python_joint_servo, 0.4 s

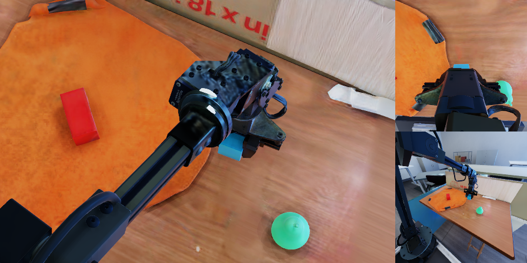R joints -9 17 7 0 67 -13, 339 -56 59, -3 1 -100, 7 -100 -1, 26. Camera 99 -131 743, 31 16 -94, 45 -89 0
arm.servo_j([-0.152, 0.289, 0.122, 0.003, 1.164, -0.231])
arm.gripper.move(0.026)

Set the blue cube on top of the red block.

arm.servo_j([0.020, 0.198, 0.208, 0.006, 1.155, -0.126])
arm.gripper.move(0.012)
